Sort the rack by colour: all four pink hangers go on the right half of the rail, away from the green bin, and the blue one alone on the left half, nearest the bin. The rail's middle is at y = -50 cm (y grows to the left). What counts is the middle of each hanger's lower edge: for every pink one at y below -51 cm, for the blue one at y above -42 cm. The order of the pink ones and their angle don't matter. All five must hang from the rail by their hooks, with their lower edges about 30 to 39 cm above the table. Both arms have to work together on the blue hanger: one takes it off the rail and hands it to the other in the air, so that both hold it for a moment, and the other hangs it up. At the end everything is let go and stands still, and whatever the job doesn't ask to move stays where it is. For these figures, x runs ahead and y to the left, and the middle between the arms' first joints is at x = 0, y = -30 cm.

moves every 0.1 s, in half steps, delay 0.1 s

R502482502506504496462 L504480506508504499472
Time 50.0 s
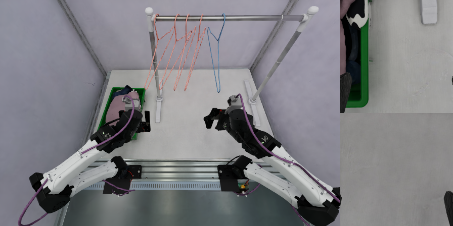C560 R546665338470545584594530517086 L456670337508559580600497492085

R502464502515508491462 L507458513516508497472
R508434507527514486473 L514424523530516496480
R509404511537520481500 L522394534543520493500
R519376517548528479500 L529364542553524488500
R527366520552532477500 L533346548557526486500
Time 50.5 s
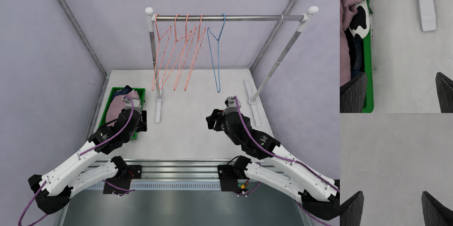C560 R544660337473540588596522519048 L457666339513553584599500485058

R535368522554536478500 L535336550559528484500
R539366523554538478500 L535332550561528484500
R536366537553536482500 L538338557559528486500
R533368548549534483500 L546342565557528486500
R529396540537528490500 L536370553547522487500
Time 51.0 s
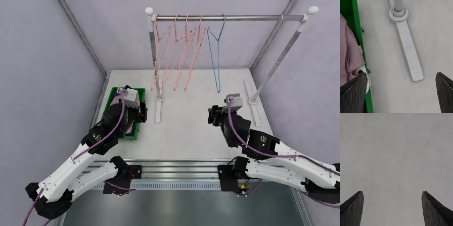C560 R545643340488517598599502511048 L461646347527529592596501472058

R525420550526520498500 L540400557535516488500
R520440554518512503500 L538426553525512490500
R516452559512508505500 L534432554521508489500
R501456548510500507500 L527434550521506489500
R489456537510494507500 L523434542521506489500
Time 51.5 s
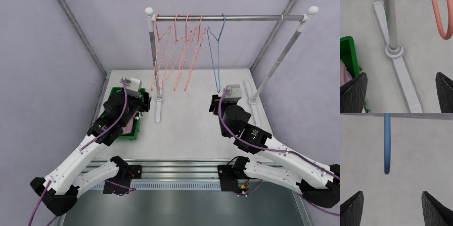C560 R549637351502508600600494498048 L466641358532521592594504466058

R490456529509494509500 L520428533521504487500
R494456526509496509500 L516424529521504487500
R494456524509496509500 L516430527521504487500
R495458522510496507500 L512436525519502489500
R496460522510496507500 L512438525519502489500
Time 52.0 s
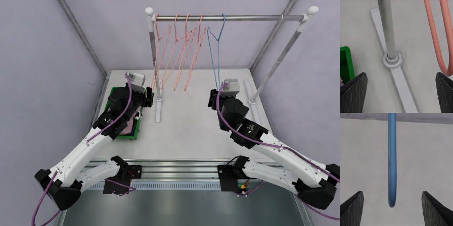C560 R548637356501508600600495499048 L469640363534520592594503465058

R499460520510498507500 L512438525519502489500
R499458518510498507500 L510436523519502489500
R497456512509498509500 L509434517519502489500
R497456508509498509500 L507432513519502489500
R498456504509498509500 L505432508519502489500
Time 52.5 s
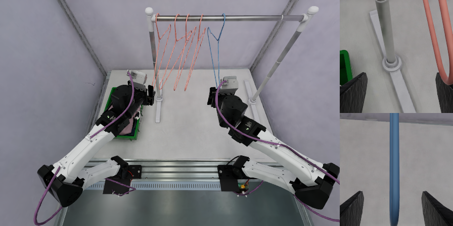C560 R548637359500508600600494500048 L470641365534520592594503465058

R500458504510500507500 L505434508519502489500
R502458504510500507500 L503436508519502489500
R502460504510500507500 L503436508519502489500
R502458502510500507500 L503436508519502489500
R502458502510500507500 L503436508519500489500
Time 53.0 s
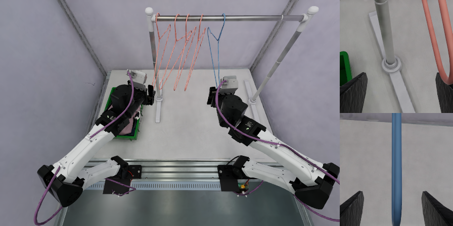C560 R547637359500508600600495501048 L470640365534520592593503464058

R502458502510500507500 L503436508519500489500
R502460502510500507500 L503436508519500489500
R502460502510500507500 L503436508519500489500
R502464502510500507500 L503436508519500489500
R502470502508500505500 L503436508519500489500
R504472502506500504500 L503442508517500491500
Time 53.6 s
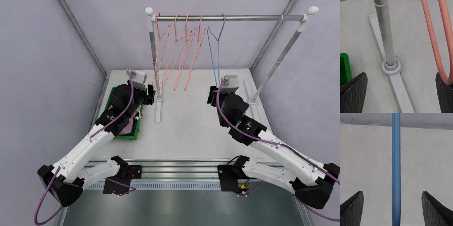C560 R547635359500507600600496501048 L471639366535518592593503464058

R504474502506500504500 L504456506513500493500
R502474502506500504500 L502476504506500496500
R502476500506500504500 L500492502
R502476500506500504500 L500496502
R502476500506500504500
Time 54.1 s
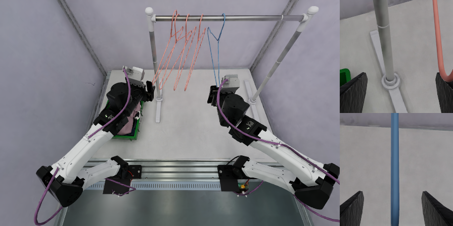C560 R547635359500506600600496501048 L471633367535512593593502464058

R502476500506500504500
R502476500506500504500
R502478500506500504500
R502482500
R502490500
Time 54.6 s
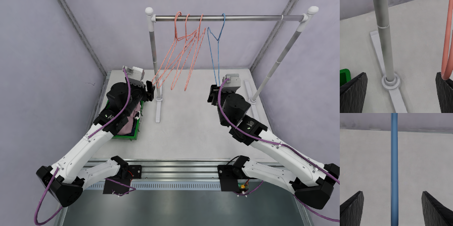C560 R547633359500505600600497500048 L471633367535512593593502465058

R502494500
R502496500
R502496498
R500496498
hold
